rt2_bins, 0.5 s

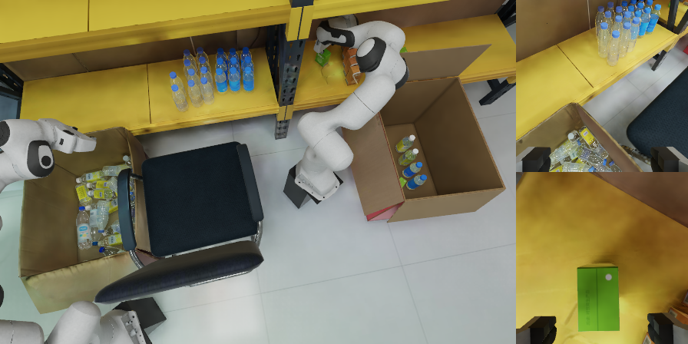R 430 -1030 503, 0 0 -100, 4 -100 0, 69. L 574 152 755, 19 -46 -87, -92 -39 1, 73. Camera -223 -28 1734, 26 -22 -94, -63 -77 0

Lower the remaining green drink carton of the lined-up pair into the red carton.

0 130 129 110 127 128 128 25 128 128 128 128 128 128 14
